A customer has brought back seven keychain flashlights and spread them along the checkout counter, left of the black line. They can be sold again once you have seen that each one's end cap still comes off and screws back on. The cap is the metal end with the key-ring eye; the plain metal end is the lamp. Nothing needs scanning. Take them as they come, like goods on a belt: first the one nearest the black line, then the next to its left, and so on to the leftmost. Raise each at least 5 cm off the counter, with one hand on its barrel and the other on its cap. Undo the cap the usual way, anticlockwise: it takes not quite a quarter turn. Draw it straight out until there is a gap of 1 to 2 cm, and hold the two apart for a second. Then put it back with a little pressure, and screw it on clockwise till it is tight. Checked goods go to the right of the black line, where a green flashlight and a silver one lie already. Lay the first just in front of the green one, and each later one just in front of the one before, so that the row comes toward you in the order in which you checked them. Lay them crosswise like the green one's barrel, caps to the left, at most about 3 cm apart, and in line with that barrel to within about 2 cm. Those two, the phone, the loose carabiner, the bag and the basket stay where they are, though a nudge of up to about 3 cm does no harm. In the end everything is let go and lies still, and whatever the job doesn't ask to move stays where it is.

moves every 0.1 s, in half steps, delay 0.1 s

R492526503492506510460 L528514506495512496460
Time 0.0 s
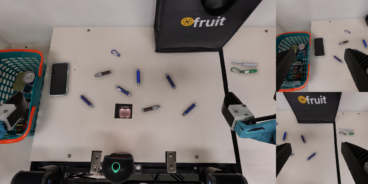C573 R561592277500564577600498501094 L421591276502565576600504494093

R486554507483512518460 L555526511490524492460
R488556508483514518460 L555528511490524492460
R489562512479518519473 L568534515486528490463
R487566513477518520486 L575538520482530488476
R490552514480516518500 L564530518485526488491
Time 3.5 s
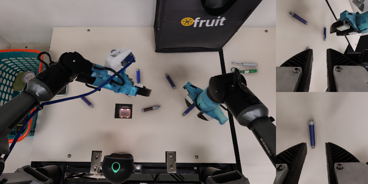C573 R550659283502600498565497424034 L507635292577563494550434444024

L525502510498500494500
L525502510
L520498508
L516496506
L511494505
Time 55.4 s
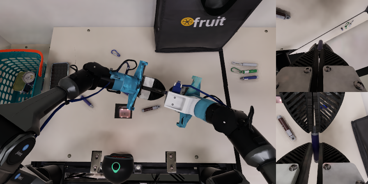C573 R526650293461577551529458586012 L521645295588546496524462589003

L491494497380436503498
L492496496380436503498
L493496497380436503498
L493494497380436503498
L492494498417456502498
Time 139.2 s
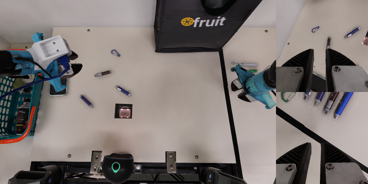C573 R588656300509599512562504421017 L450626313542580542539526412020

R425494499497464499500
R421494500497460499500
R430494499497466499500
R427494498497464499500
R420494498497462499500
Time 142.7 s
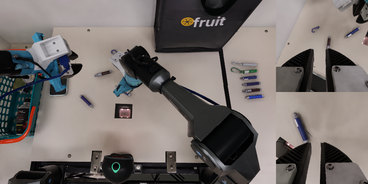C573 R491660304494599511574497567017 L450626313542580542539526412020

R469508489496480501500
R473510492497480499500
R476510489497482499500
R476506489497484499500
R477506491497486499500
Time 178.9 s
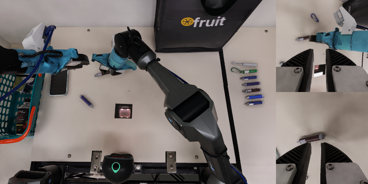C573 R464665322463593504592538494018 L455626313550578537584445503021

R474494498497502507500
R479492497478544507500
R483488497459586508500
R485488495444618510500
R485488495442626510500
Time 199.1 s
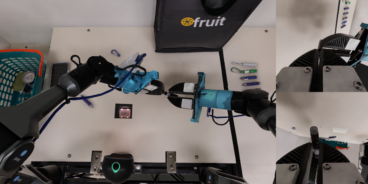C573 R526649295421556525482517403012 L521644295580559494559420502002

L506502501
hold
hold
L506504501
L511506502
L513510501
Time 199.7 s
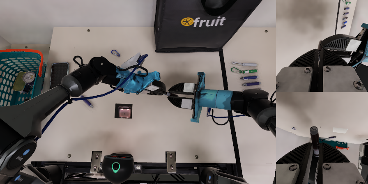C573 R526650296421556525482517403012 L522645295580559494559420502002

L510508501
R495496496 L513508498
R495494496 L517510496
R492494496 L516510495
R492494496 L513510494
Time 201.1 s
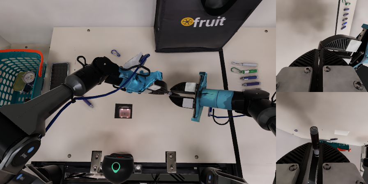C573 R528651297422557527480518404012 L524646296581559495559419501002

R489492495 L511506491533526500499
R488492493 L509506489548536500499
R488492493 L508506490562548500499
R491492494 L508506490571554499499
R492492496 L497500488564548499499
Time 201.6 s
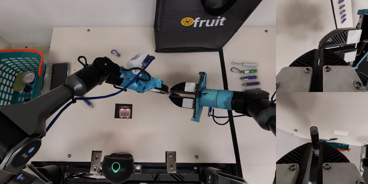C573 R528651296422557526480518404012 L524646295580560494554424465002

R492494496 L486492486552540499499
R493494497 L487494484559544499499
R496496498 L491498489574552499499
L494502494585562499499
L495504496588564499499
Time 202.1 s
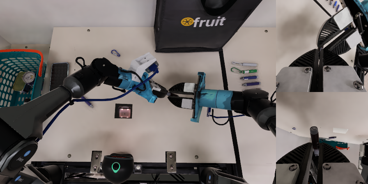C573 R526650296421556525482517403012 L523645294579561495532451419002

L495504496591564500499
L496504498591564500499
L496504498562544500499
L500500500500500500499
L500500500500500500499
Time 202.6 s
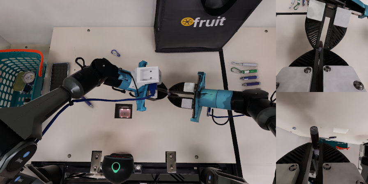C573 R526649296421556525482518403012 L523645293579561495494500400002

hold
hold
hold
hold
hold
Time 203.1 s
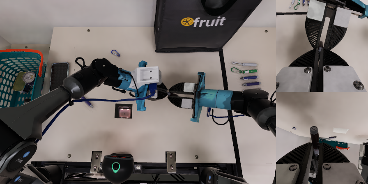C573 R526649296421556525482518403012 L523645293579561495495499400002

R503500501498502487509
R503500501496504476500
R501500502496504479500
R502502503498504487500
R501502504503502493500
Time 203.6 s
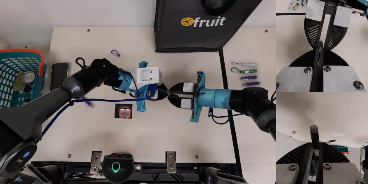C573 R526649295426563525481516403012 L523645293579561495494499400002

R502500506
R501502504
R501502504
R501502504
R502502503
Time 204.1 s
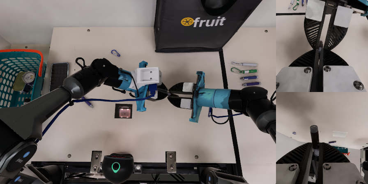C573 R526649295427564525482517403012 L523645293579561495494500400002

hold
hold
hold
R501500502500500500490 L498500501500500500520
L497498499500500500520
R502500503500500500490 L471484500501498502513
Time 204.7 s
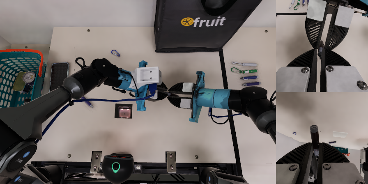C573 R526650295427564525482517403012 L523646294579561496495500400013

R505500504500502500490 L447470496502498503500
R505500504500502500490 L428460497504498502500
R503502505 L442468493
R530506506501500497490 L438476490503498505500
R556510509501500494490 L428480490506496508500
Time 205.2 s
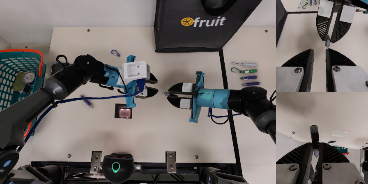C573 R526649295427563525482517403012 L513640297578562503500504400020

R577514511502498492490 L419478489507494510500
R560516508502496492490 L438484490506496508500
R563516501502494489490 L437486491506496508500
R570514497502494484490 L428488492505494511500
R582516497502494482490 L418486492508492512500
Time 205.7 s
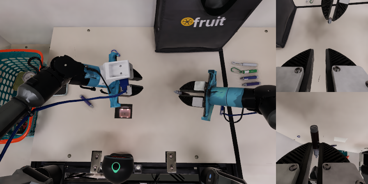C573 R538650297430566526483520404012 L499635298574566512506511401020

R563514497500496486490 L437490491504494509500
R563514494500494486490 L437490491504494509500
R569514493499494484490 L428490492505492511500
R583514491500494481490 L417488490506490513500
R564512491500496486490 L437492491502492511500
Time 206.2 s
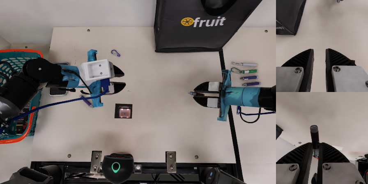C573 R552652297436573525488524404012 L484632300568570523513519403020

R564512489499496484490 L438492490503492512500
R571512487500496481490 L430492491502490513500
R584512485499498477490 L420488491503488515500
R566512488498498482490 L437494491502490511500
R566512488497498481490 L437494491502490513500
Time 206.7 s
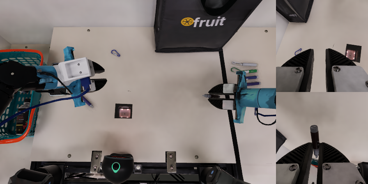C573 R565653295445580525493526404012 L469628302559573533521526406020

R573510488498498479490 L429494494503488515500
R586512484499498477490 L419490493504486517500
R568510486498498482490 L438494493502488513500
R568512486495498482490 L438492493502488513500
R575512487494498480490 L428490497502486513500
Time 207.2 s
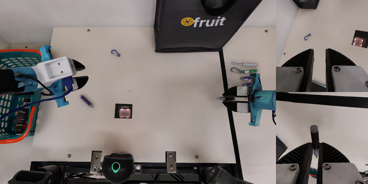C573 R578653293455586525497526404012 L455626303549577542527532409020

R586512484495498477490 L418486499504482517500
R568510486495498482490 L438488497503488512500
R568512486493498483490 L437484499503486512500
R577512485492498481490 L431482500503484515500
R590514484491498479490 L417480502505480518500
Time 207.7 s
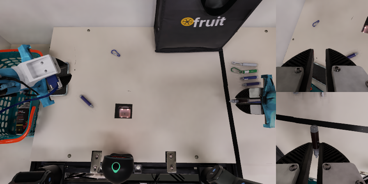C573 R591654291465591522501524403012 L441624305536579549534538414020

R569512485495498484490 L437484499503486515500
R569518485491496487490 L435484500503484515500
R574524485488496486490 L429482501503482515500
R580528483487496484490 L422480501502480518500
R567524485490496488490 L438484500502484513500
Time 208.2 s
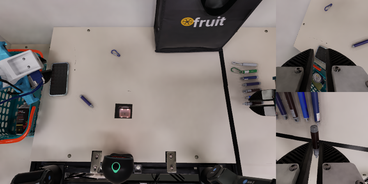C573 R605657288473595517505519402012 L426621306521580556541545420020

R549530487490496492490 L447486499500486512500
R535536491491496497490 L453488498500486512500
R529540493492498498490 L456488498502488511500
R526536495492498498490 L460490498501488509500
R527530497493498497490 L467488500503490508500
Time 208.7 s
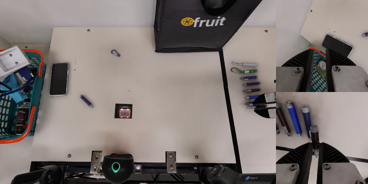C573 R610663287474596510508512401012 L416619307509581557545548425020

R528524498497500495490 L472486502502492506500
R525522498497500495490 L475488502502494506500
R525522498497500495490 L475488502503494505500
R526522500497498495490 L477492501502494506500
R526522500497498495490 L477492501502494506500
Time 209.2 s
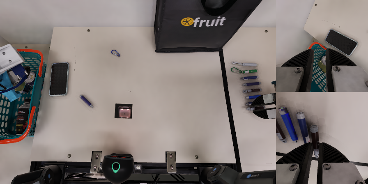C573 R611667286472596507509509401012 L411618307504581558546550427020

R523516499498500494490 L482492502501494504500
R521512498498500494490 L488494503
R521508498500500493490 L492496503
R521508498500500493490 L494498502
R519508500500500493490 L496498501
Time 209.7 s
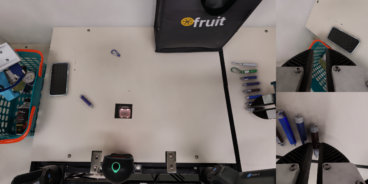C573 R612668286472596505509508401012 L409617307501581559547551428020

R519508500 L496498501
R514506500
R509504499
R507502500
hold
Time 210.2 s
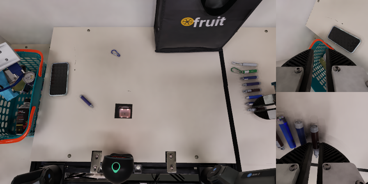C573 R614669286475597505510508401012 L409616308500581559547552429020

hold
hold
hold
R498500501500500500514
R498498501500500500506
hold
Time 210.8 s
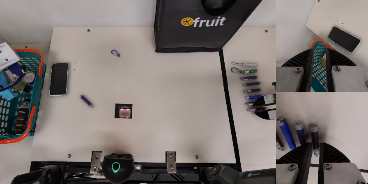C573 R615669286475597505510508401016 L409616308500581559547552429020

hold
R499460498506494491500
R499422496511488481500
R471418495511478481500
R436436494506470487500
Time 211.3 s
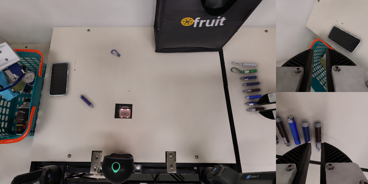C573 R616662286482598509513512402017 L409616308500581559547552429020

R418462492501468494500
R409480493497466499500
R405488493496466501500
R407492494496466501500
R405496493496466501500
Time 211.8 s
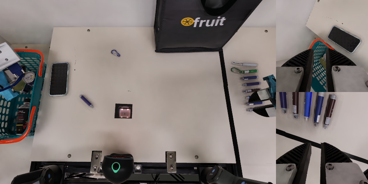C573 R599655287486599507537512408017 L409616308500581559547552429020

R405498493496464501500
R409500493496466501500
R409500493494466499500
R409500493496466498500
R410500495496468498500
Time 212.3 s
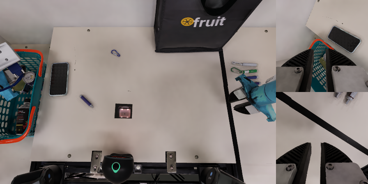C573 R583655288485599502557510418017 L409616308500581559547552429020

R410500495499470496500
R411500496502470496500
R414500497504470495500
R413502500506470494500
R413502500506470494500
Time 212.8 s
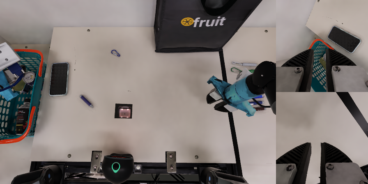C573 R564655287488599499575508435017 L409616308500581559547552429020

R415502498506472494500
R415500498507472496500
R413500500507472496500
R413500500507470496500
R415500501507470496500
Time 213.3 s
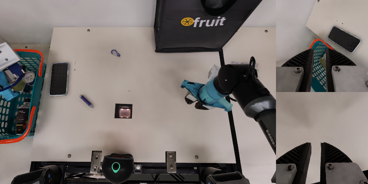C573 R545655287492600500588507454017 L409616308500581559547552429020

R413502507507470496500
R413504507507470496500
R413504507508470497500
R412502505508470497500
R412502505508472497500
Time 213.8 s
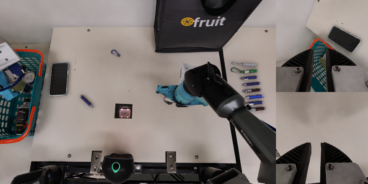C573 R527656288494600503597507476017 L409616308500581559547552429020

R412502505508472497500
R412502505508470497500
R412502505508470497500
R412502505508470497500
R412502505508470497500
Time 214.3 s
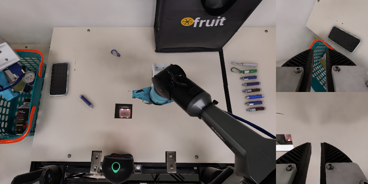C573 R509656289495600507600505498017 L409616308500581559547552429020

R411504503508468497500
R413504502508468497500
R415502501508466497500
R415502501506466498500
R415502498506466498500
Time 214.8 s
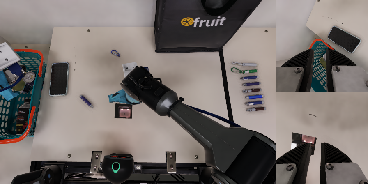C573 R489657290493599512598505520017 L409616308500581559547552429020

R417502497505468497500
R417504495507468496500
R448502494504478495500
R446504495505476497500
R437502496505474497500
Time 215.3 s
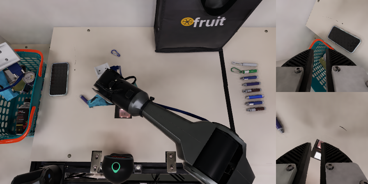C573 R472657290490598515592503540017 L409616308500581559547552429020

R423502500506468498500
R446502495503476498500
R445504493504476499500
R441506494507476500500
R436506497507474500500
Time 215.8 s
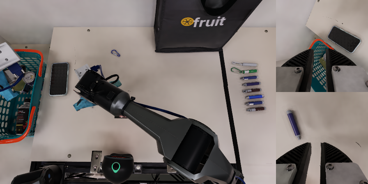C573 R458658292486597518583502556017 L409616308500581559547552429020

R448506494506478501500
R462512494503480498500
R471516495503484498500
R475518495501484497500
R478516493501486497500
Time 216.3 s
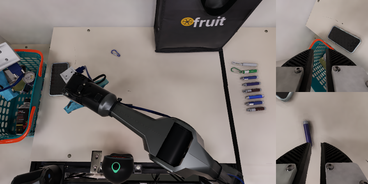C573 R449661292483597519575501566017 L409616308500581559547552429020

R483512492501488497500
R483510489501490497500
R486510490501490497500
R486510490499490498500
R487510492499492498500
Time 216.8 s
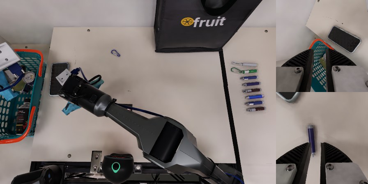C573 R446664292482597519571499571017 L409616308500581559547552429020

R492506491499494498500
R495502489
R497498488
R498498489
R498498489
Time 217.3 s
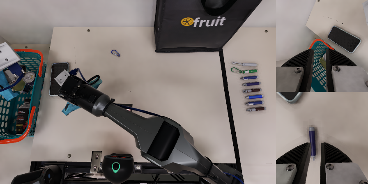C573 R445665292482597519569499573017 L409616308500581559547552429020

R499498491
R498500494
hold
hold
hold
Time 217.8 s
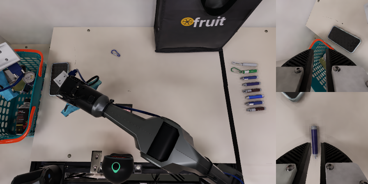C573 R444665291482597518568499573017 L409616308500581559547552429020

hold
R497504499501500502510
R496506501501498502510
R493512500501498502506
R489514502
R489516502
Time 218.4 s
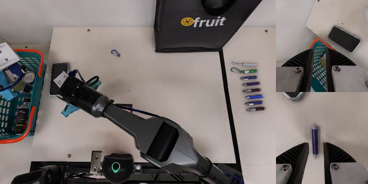C573 R444666291482597518568499574026 L409616308500581559547552429020

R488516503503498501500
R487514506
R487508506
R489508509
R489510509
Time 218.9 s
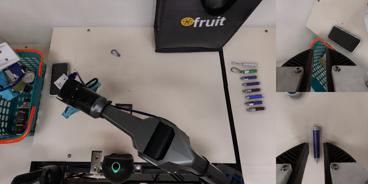C573 R443669290484597517567499574027 L409616308500581559547552429020

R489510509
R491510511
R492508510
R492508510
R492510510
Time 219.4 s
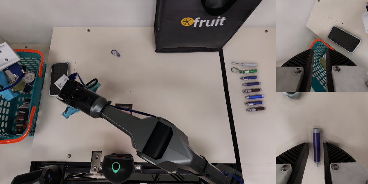C573 R442671291483597517567499574027 L409616308500581559547552429020

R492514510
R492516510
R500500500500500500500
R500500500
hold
